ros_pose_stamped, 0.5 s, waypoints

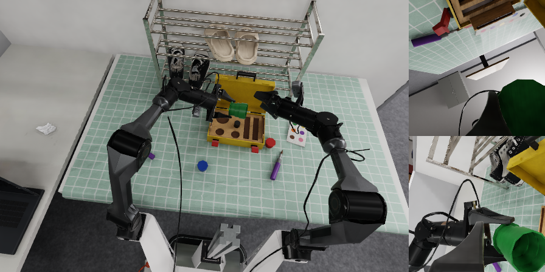R 409 -116 292, 55 78 -29, 20 -46 -87, 75. L 406 -13 228, 10 -88 -47, 90 -13 42, 55. Camera -117 40 910, 50 3 -87, 11 -99 3
right_pose: {position: {x: 0.4087, y: -0.1155, z: 0.2916}, orientation: {x: -0.799, y: 0.070, z: -0.300, w: 0.517}}
right_gripper: {position: 0.0753}
left_pose: {position: {x: 0.4057, y: -0.0127, z: 0.2278}, orientation: {x: 0.713, y: 0.476, z: -0.238, w: 0.457}}
left_gripper: {position: 0.0554}

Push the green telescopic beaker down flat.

right_pose: {position: {x: 0.4077, y: -0.1161, z: 0.2924}, orientation: {x: -0.798, y: 0.068, z: -0.301, w: 0.518}}
right_gripper: {position: 0.0752}
left_pose: {position: {x: 0.4181, y: -0.0335, z: 0.2478}, orientation: {x: 0.607, y: 0.516, z: -0.338, w: 0.500}}
left_gripper: {position: 0.0143}
